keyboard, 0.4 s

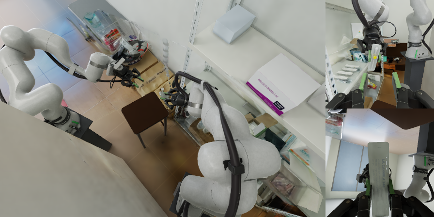R 5 961 468, -81 42 41, -37 19 -91, 31. L -144 937 546, 83 -2 -56, -56 -1 -83, 48. Camera 1938, 0 93 37, 100 0 0

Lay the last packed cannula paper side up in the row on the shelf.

R> d37 f25 s3 i1 q6 l8 x31 L> w1 x1
